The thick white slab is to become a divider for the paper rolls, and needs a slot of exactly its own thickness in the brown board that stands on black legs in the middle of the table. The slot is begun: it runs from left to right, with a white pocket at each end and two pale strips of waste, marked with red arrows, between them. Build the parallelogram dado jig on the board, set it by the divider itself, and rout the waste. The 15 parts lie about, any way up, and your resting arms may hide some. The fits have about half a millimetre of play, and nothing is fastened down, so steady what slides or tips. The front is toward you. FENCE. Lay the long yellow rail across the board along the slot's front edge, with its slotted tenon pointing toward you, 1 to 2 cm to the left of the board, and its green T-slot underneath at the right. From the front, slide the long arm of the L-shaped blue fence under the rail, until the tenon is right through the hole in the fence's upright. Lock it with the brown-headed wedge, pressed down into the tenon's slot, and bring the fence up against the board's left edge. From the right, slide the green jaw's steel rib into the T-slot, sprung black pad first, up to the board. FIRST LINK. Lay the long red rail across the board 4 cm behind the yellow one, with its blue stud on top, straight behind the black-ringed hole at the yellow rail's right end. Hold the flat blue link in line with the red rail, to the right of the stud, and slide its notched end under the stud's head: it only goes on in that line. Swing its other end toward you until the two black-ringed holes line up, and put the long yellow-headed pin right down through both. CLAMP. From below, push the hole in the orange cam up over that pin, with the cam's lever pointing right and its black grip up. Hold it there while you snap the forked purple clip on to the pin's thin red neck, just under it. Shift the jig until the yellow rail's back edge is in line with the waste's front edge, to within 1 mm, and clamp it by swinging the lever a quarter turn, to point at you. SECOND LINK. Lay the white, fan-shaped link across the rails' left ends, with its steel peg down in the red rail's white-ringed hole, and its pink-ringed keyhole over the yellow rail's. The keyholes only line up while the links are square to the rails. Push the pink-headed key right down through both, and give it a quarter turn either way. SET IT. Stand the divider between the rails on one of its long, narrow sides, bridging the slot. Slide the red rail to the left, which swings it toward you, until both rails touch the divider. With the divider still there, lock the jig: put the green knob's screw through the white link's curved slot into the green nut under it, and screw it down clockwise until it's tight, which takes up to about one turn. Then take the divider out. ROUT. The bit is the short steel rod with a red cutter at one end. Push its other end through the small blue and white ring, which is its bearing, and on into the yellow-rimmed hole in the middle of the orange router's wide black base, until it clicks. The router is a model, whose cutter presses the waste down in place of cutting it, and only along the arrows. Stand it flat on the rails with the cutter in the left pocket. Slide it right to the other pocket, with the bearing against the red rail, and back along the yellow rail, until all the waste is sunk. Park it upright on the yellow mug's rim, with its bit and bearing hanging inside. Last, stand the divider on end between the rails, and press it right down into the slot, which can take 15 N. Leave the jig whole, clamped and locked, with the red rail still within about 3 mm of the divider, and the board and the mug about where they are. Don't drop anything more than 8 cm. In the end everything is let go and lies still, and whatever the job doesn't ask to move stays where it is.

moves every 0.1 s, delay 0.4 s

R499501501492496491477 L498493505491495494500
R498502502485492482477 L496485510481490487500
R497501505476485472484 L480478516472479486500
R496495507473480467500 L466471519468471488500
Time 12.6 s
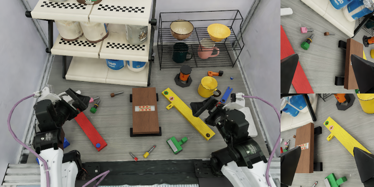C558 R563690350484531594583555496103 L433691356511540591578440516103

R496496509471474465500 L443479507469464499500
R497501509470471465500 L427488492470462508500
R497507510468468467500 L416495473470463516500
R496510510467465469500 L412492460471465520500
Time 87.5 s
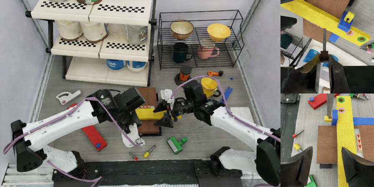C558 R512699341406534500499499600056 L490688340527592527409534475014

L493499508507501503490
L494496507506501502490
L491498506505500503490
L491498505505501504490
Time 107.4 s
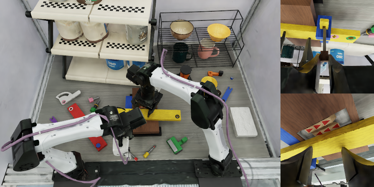C558 R502717357504600500588497453056 L482704341505592539400508496014

R506513498498500496500
R506513498498500496500
R506513498498500495500
R506513498498500495500
R506513498498500495500
R506513498498500495500
R506513498498500495500
R506513498498500495500
R506513498498500495500
R506513498498500495500
R506513498498500495500
R506513498498500495500 L502500501500503500490
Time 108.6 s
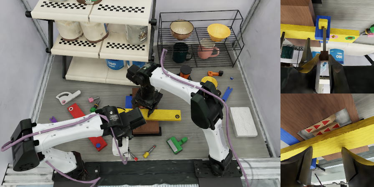C558 R502717357504600500588497453056 L482704341505592539400507496014

R506513498498500495500 L504500501500506501490
R506513498498500495500 L504500501500505502490
R506513498498500495500 L503500501500504501490
R506513498498500495500
R506513498498500495500
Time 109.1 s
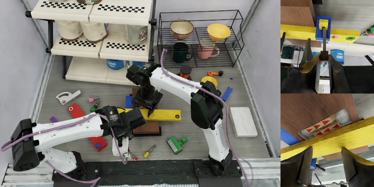C558 R502717357504600500588497453056 L483704341505592539400507497014

R506513498498500495500
R506513498498500495500
R506513498498500495500
R506513498498500495500
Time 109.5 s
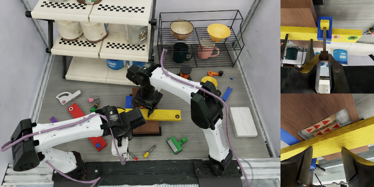C558 R502717357504600500588497453056 L483704340506592539400506501014

R506513498498500495500
R506513498498500495500
R506513498498500495500
R506513498498500495500
R506513498498500495500
R506513498498500495500 L500499500
R506513498498500495500 L499499500
R506513498498500495500 L499500500
R506513498498500495500 L499501500
R506513498498500495500 L500503500501500501490
R506513498498500495500 L500504500501500502490
R506513498498500495500 L500505500
R506513498498500495500 L500504499
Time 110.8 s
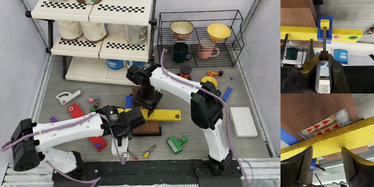C558 R502717357504600500588497453056 L483704341506592539400506502014

R506513498498500495500 L500504499
R506513498498500495500 L500504499
R506513498498500495500 L499504500
R506513498498500495500 L499504500
R506513498498500495500 L499503500
R506513498498500495500 L499503500
R506513498498500495500 L499503500
R506513498498500495500 L499503501
R506513498498500495500 L499503501
R506513498498500495500 L499503500
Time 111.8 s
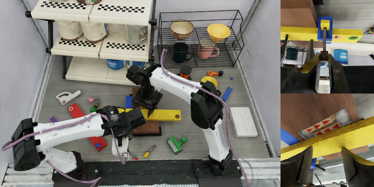C558 R502717357504600500588497453056 L484704341506592539400505502014

R506513498498500495500 L499503500
R506513498498500495500 L495501500500500498490
R506513498498500495500 L491499500501500495490
R506513498498500495500 L491500500500504495490
R506513498498500495500 L494497499500502496490
R506513498498500495500 L494494499
R506513498498500495500 L495494499
R506513498498500495500 L495494499
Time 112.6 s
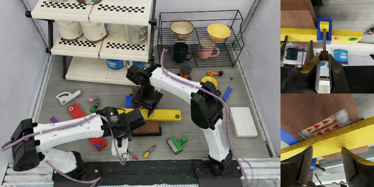C558 R502717357504600500588497453056 L483706341507592540400506502014

R506513498498500495500 L495494499
R506513498498500495500 L495495499
R506513498498500495500 L495495499
R506513498498500495500 L496498499
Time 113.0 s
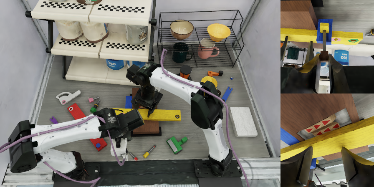C558 R502717357504600500588497453056 L483706341509591540400508503014

R506513498498500495500 L497501499
R506513498498500495500 L499501499
R506513498498500495500
R506513498498500495500
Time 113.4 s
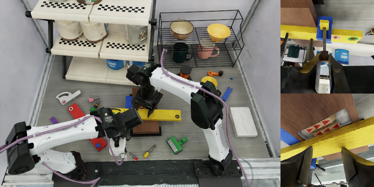C558 R502717357504600500588497453056 L482704341511591540401510504014

R506513498498500495500
R506513498498500495500
R506513498498500495500 L500499500
R506513498498500495500 L500497500
R508515498498498494500 L502497499500498500490
R510518498497496493500 L504497498500496500490
R512519498497495492500 L506497498500495500490
R514521498497493491500 L507497498500493499490
R516523498497492490500 L508497497500493498490
R518525497496492489500 L509497497499493497490
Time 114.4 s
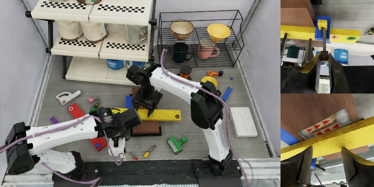C558 R502717357504600500588497453056 L481704340510591540400509503014

R517525497496493489500 L509497497499494497490
R517525497496493489500 L508497498499496497490
R517525497496494489500 L508497498500498497490
R517525497496495489500 L508497498500499497490
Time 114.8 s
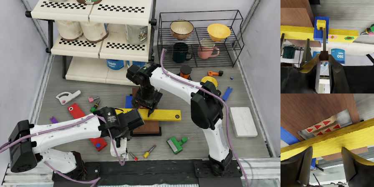C558 R502717357503600500590497456056 L481704340505592540400506498014

R518525497497495489500 L508497498500499497490
R518525497497495489500 L508497498500499497490
R518525497497495489500 L506497500500500497490
R518525497497496489500 L505498500
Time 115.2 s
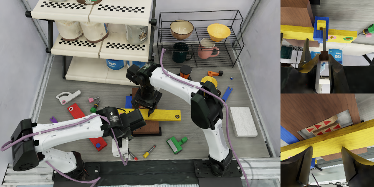C558 R502717357503600500590497457056 L481704340504592540400506495014

R517525497497496489500 L503498501
R518525498497496488500 L503498501
R518525498497496489500 L503498501
R517525498497496489500 L503498502
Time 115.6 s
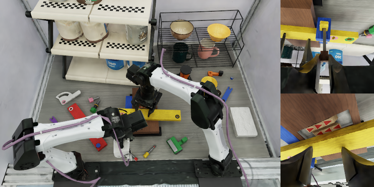C558 R502717357503600500591497458056 L483704339504592539400507494014

R517525497497496489500 L502498501
R517525498497496489500 L502498501
R518525498497496489500 L501499501
R500500500500500500500 L500500500
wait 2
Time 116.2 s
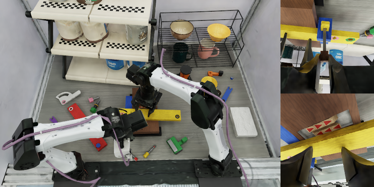C558 R502717357503600500591497458056 L483704339505592539401508494014

hold
hold
R500489500500500500525 L499495499
R499477500500500500525 L498489498
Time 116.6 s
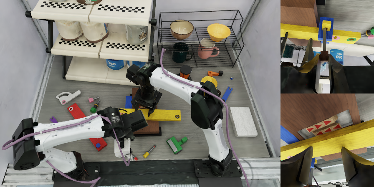C558 R502717357503600500591497458056 L484704339506592540401509494014

R507446496504487511518 L499482497500499499490
R511415494510474524500 L498477495
R515420493512461532500 L496483494
R518434493513454535500 L493491494
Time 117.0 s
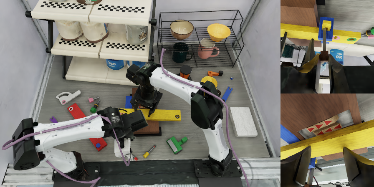C558 R502717357503600500591497458071 L484703339506592540401509494014

R517463496515449533500 L491499495499499503490
R510485499517446531500 L492501496499499503490
R504489502522445532500 L493500497
R501482505528446535500 L494500498
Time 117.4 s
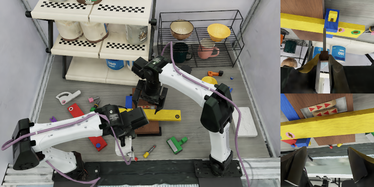C558 R507702354490599504597511478081 L486697339509591541401513495014

R500475508535447537500 L495500498
R499473509539449537500 L496500499
R497475510543450536500
R496476510546452535500
